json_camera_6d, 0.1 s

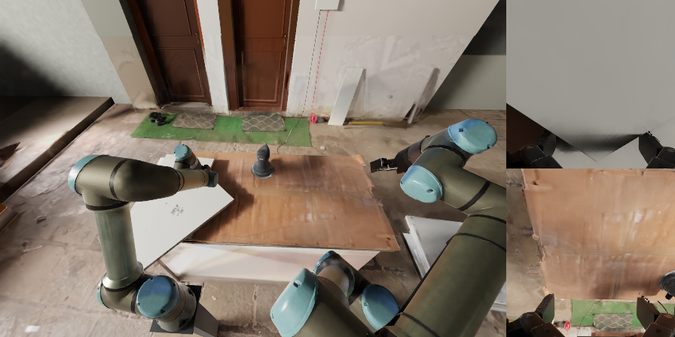R 471 6 717, 3 24 97, -100 -2 4, 87. L -326 21 1227, 1 32 95, -100 -2 2, 87. Camera 955, -1 -69 -73
{"right": {"position": [0.471, 0.006, 0.717], "rotation": [-0.027, 0.970, -0.241, -0.999, -0.019, 0.035], "gripper": 0.087}, "left": {"position": [-0.326, 0.021, 1.227], "rotation": [-0.020, 0.948, -0.319, -1.000, -0.015, 0.018], "gripper": 0.087}}

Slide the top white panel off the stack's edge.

{"right": {"position": [0.471, 0.006, 0.717], "rotation": [-0.027, 0.970, -0.241, -0.999, -0.019, 0.035], "gripper": 0.087}, "left": {"position": [-0.315, 0.031, 1.218], "rotation": [-0.051, 0.948, -0.315, -0.998, -0.039, 0.046], "gripper": 0.087}}
